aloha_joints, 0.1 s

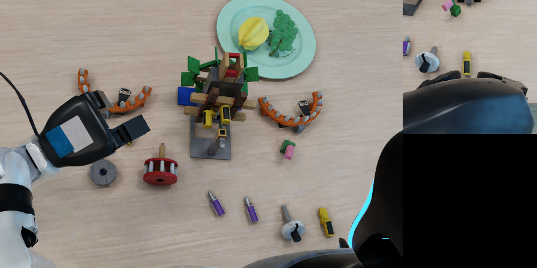R joints 27 -9 14 -45 24 53 -86, 99 -202 58, 71 11 -69, 14 -99 -2, 23, tips -34 69 133, -34 98 125, -59 42 53. L joints -26 68 -12 25 78 -52 87, 256 207 184, 35 -59 -73, -1 -78 62, 26, tips 25 66 118, 25 100 120, 54 44 49. Camera 6 210 728, 41 -20 -89, -6 -98 19
[-0.462, 1.180, -0.208, 0.443, 1.358, -0.911, 1.511, 0.28, 0.025, 0.066, 0.118, 0.025, 0.100, 0.120, 0.054, 0.044, 0.049, 0.464, -0.158, 0.236, -0.794, 0.422, 0.923, -1.505, 0.24, -0.034, 0.069, 0.133, -0.034, 0.098, 0.125, -0.059, 0.042, 0.053]

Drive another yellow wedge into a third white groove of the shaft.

[-0.462, 1.180, -0.208, 0.443, 1.358, -0.911, 1.511, 0.34, 0.025, 0.067, 0.118, 0.025, 0.100, 0.120, 0.054, 0.044, 0.049, 0.425, -0.120, 0.251, -0.730, 0.366, 0.935, -1.495, 0.23, -0.033, 0.070, 0.132, -0.034, 0.098, 0.125, -0.059, 0.042, 0.053]
